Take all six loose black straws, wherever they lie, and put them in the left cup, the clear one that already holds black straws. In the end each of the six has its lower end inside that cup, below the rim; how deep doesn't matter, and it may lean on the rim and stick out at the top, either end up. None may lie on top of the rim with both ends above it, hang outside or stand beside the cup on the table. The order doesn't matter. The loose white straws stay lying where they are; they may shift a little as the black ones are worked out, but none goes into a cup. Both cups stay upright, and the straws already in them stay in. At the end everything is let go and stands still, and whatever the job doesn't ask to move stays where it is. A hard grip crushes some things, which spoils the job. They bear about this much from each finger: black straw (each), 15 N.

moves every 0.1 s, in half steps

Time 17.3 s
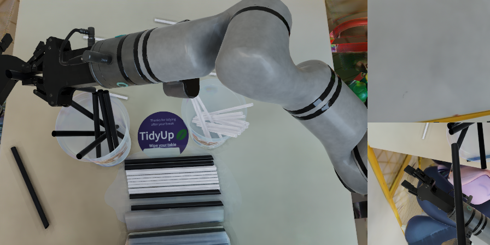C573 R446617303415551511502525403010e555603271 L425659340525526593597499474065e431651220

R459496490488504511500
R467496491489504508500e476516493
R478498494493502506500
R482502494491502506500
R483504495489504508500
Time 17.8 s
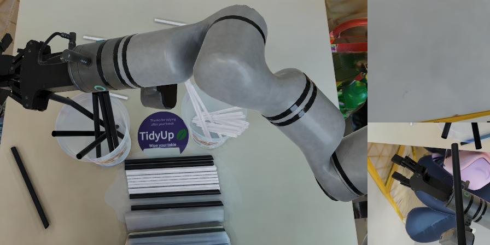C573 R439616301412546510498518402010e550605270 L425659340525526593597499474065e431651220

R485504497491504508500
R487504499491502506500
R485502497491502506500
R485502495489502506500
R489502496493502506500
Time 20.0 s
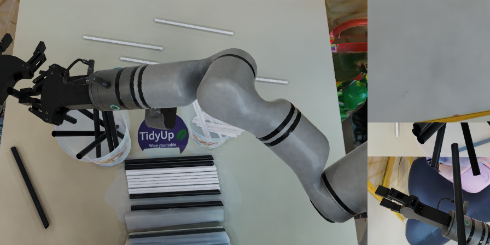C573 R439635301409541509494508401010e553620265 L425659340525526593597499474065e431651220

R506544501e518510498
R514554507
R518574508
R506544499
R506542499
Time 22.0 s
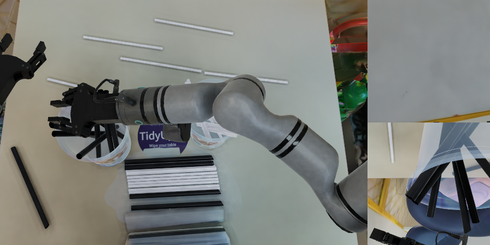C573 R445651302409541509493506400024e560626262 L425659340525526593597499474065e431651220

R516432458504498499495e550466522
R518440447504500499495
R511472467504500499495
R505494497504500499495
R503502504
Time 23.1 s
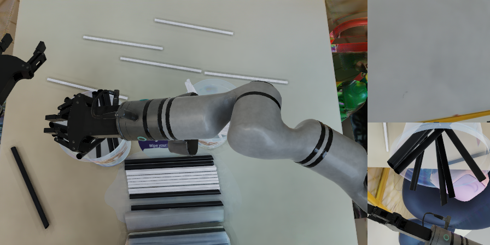C573 R447641292409542508496511401015e569621265 L425659340525526593597499474065e431651220

R499510488513492495500e498496502
R499512486519488494500e498494502
R499516484523484493500e499494504
R500518482525482491500e497492505
R502522479529480490500e497492505
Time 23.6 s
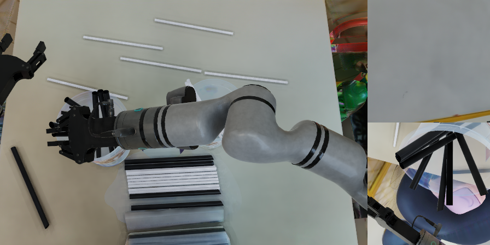C573 R447645288412547505511531405015e568619266 L425659340525526593597499474065e431651220

R501524477532476489500e497490505
R503526475536474488500e495488505
R505528474538472488500e497488507
R507530474540468487500e495488505
R509532474540466487500e495486505
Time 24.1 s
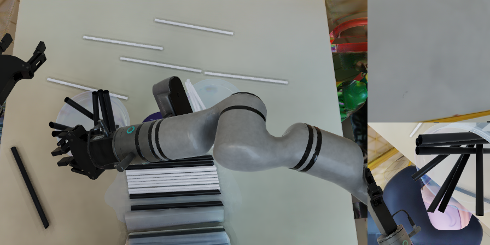C573 R449653281417556500539559429015e567616267 L425659340525526593597499474065e431651220

R511534473542466485500e495486507
R513534473544464485500e493484508
R515534472544458487500e495484507
R517538476544458487500e495486505
R520538479542458487500e495486505
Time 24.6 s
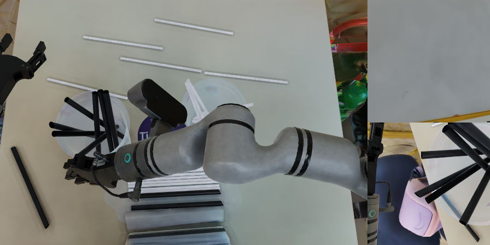C573 R453663274426567496566572479015e566613269 L425659340525526593597499474065e431651220

R522538479544454487500e495484505
R525536481542454487500e495482505
R527536482542454487500e495482505
R529536484540454487500e495484505
R530534486538452486500e495484505
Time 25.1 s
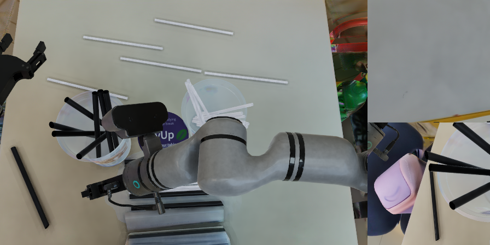C573 R460673270437578494570560538015e564608270 L425659340525526593597499474065e431651220

R530532490536452486500e493484504
R533532491534452489500e495484505
R535532493532454487500e497484505
R531528493530454488500e495484503
R532526495529456490500e495486503
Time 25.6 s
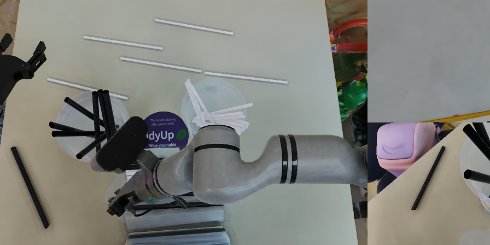C573 R469682267449586494548534581015e563604271 L425659340525526593597499474065e431651220

R532524497526458488500e496486503
R531522500526458488500e495486503
R529520500523462491500e496488503
R529518502518466490500e498488502
R525514503516468490500e496490501
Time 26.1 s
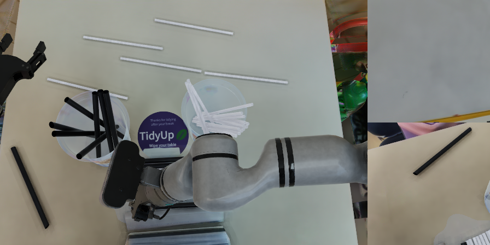C573 R477687267460591496516511598015e562601272 L425659340525526593597499474065e431651220

R523514501515472493500e496490501
R521512502513476493500e498492500
R517508503511478494500e498494500
R513506501507482496500e498494500
R511506502505488497500e500496500
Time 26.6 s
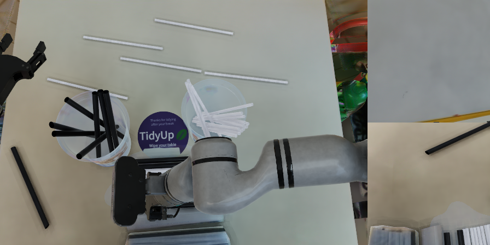C573 R481690268465594498497501600015e561600272 L425659340525526593597499474065e431651220

R504502501504494497500e498498500
Re498498500
hold
hold
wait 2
R473514498
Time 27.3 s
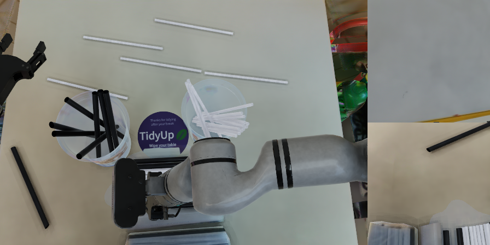C573 R481691269466594499495500600015e559600272 L425659340525526593597499474065e431651220

R446530497
R441532492
R447538491
R449548492
R469532490
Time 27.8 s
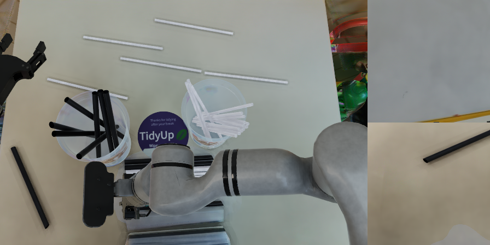C573 R468700268466594499495499600015e546607268 L425659340525526593597499474065e431651220

R481536490
R483550497
R491544494
R496526493
R504514499
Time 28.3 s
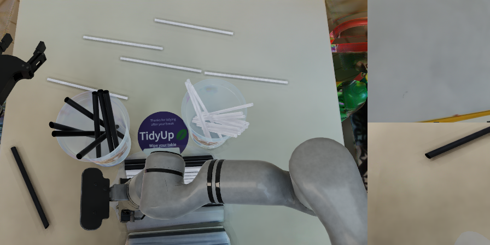C573 R465708268466594499494499600015e542612265 L425659340525526593597499474065e431651220

R510508500e508492507
R525504501e521486512
R533498503
R544498507
R547498509
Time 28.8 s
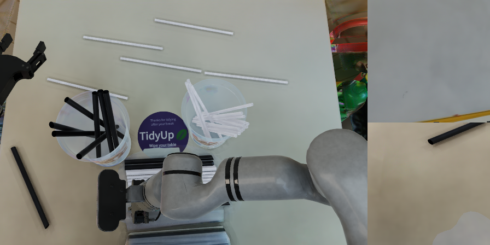C573 R473709267466594498494500600015e549610268 L425659340525526593597499474065e431651220

R545500509
R539500508
R520486506
R505472505
R517466503500502498505e522486506
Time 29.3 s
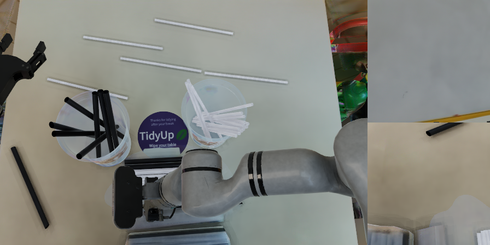C573 R479706268467594498494500600016e556607270 L425659340525526593597499474065e431651220

R538468504501502494505e530484508
R557474508500502492528
R565472509501500494525
R549480508501502496516
R551484510501502496500
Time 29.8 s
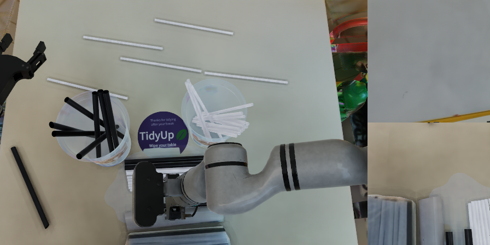C573 R492699269471596499495500600044e565602272 L425659340525526593597499474065e431651220

R562482505501500496500
R567482508501502494500
R567482508499502494500
R571482508499502494500
R573482507501502494500
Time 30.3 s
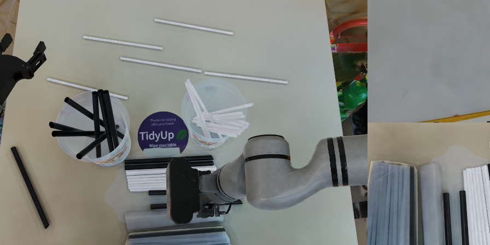C573 R509695270476597498494500600044e577596271 L425659340525526593597499474065e431651220

R544488505
R546488505
R562486501499502496500
R569484508501504494500
R546488505
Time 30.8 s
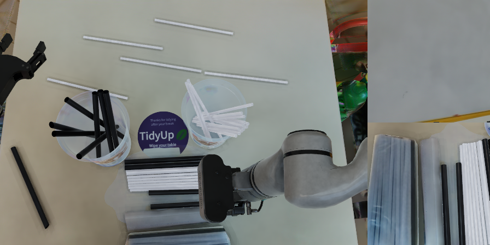C573 R522692270480598499495500600044e587591268 L425659340525526593597499474065e431651220

R538490504
R537490502500500498500
R535492503
R527494502
R523494501500502498500
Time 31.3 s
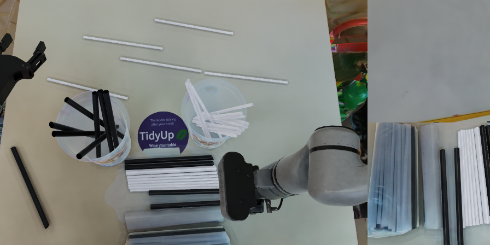C573 R530690271481598499494500600044e593588266 L425659340525526593597499474065e431651220

R518494500
R516496501
R515496501
R515496501
R515496501500500498500
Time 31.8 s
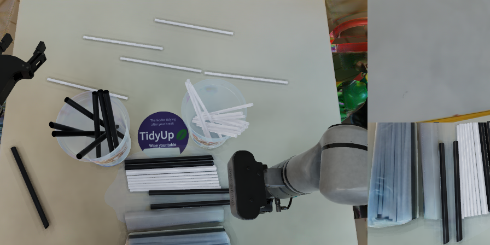C573 R534689271482598499495500600044e596587264 L425659340525526593597499474065e431651220

R510496500
R502498502
hold
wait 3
R477520499501502512500
R457542499499502525500
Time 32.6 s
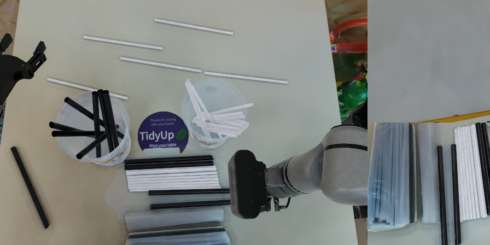C573 R532691272477597500495499600044e598589263 L425659340525526593597499474065e431651220

R472534494498500519500
R478538494498502519500
R471550498498502527500
R480562494497504517500
R486564493497504505500
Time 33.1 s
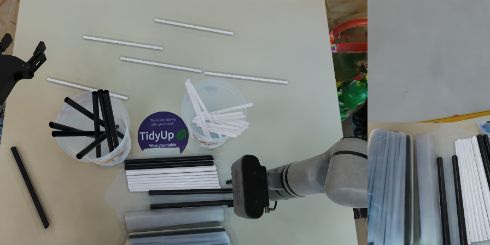C573 R526704272461592499496499600044e602602259 L425659340525526593597499474065e431651220

R489542494
R495524495e500534490
R500514498e504528489
R501510496
R500506498500500500495
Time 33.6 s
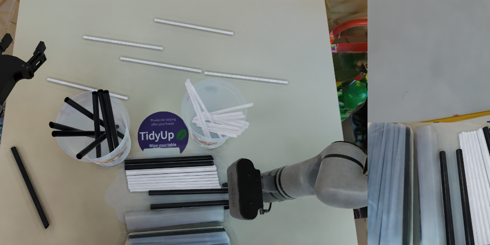C573 R525709271461592498496500600043e601608258 L425659340525526593597499474065e431651220

R498508498500500500495
R500506498500500500494
R501504496500500500494
R503504495498500498494
R503504495498500498494
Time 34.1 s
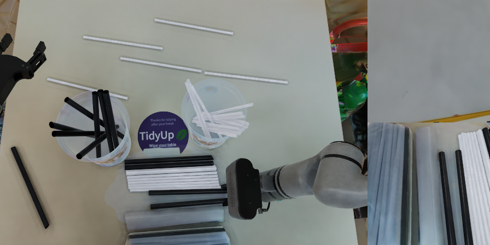C573 R524709272461592499496499600034e601609258 L425659340525526593597499474065e431651220

R503504495498500498494
R503504495500500500494
R503502495500500500494
R503502495498500498494
R504502497498500498494
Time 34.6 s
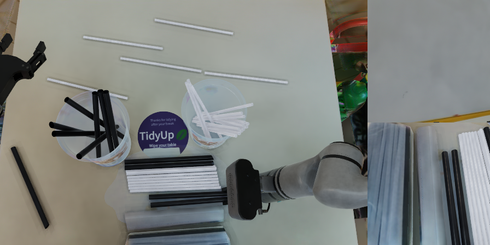C573 R524709271461592498496500600024e601609258 L425659340525526593597499474065e431651220

R502502500500500500494
R502502500500500500494
R502502500500500500495
R502500498500500500495
R502486498500502500507
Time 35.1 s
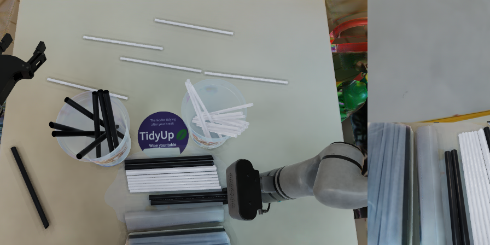C573 R524709271461592498496500600022e601608258 L425659340525526593597499474065e431651220

R502474500
R497448507
R495428507
R498452509
R500484508
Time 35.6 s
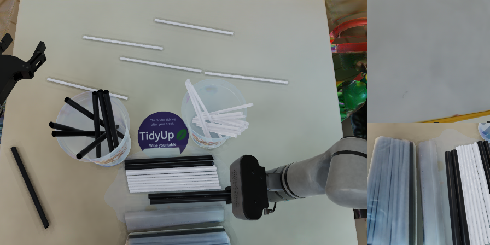C573 R525699271461592498496500600022e603601259 L425659340525526593597499474065e431651220

R499496504
R496496503
R496496503
R496496503
R496496503
R496498503
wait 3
R480476504511488502500
R465452507523476503500
R450436517529470504500
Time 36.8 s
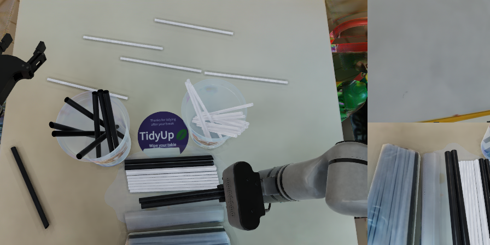C573 R519692272459591504485489598022e601598260 L425659340525526593597499474065e431651220

R447432521529470502500
R438428527529472502500
R438428534529472500500
R440426537529472500500
R445426538529474500500
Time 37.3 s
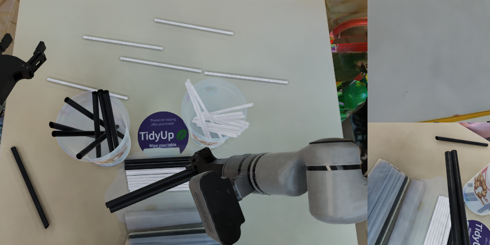C573 R503673280455588516462465585022e592588266 L425659340525526593597499474065e431651220

R454430542528474498500
R456430544528474498500
R460430545530476498500
R464432544530476496500
R469434545529478494500
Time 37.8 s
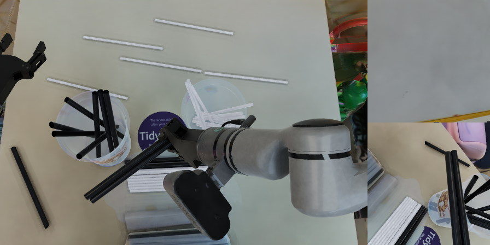C573 R493656290452583527444447564022e585578268 L425659340525526593597499474065e431651220

R469434545530478496500
R472434543529478494500
R474436542529478494500
R474438542531478493500
R476440542531480491500
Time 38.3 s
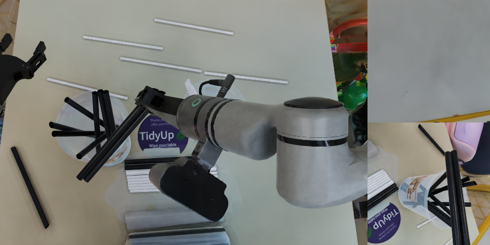C573 R485638302449577540428437530022e579570267 L425659340525526593597499474065e431651220

R476442542530480490500
R478444539531480491500
R481448537530480490500
R482448539530482490500
R481454537530484488500
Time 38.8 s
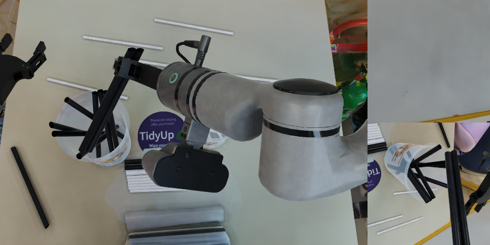C573 R479624312448569551419441497022e575565266 L425659340525526593597499474065e431651220

R483460536532482487500
R484468530532482485500
R485474528530484486500
R486482519526486488500
R493492514520490490500
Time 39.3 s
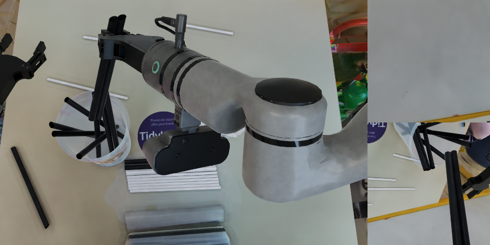C573 R476617319447560560416455471022e571562266 L425659340525526593597499474065e431651220

R494496509518490488500
R493496508513492493500
R491500506518490490500
R493506508529486484500
R495506503518490488500
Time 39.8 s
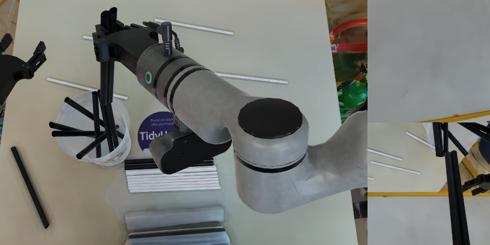C573 R474616321447554566415470456022e569562266 L425659340525526593597499474065e431651220

R498504500503498495500
hold
hold
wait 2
R498530492
R494558483
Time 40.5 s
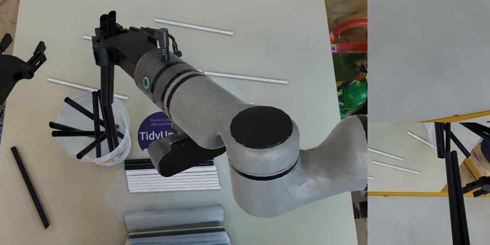C573 R473620320448554566415471457022e568564267 L425659340525526593597499474065e431651220

R496554480
R492550483
R490560482
R488574474
R492548481
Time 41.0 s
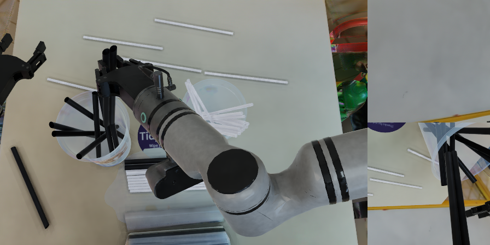C573 R471634315448554566415471456022e563573270 L425659340525526593597499474065e431651220

R492546483
R490558482
R488574474
R490548482
R490546482
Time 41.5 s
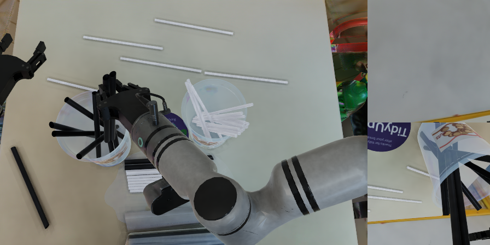C573 R469647311448554566415471456022e558583272 L425659340525526593597499474065e431651220

R490558482
R491560477
R492548481
R493542487
R494532489e495540497
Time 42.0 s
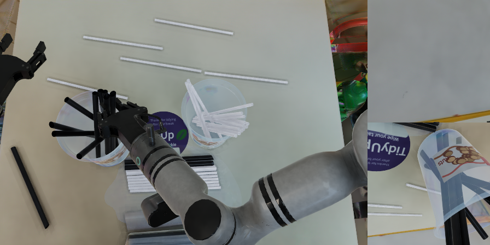C573 R467659307448554566415471456022e554592272 L425659340525526593597499474065e431651220

R497514495500500500514e500526498
R500504498500500502513
R500500500500500502509
hold
hold
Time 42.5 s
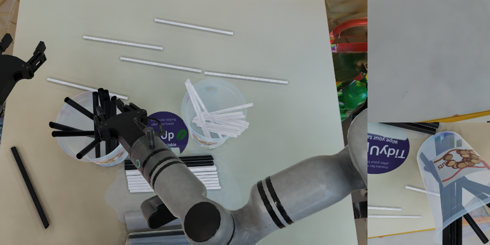C573 R467661307448554566415471456034e554596272 L425659340525526593597499474065e431651220

hold
hold
R505472493
R512442487
R507454496
R505484505
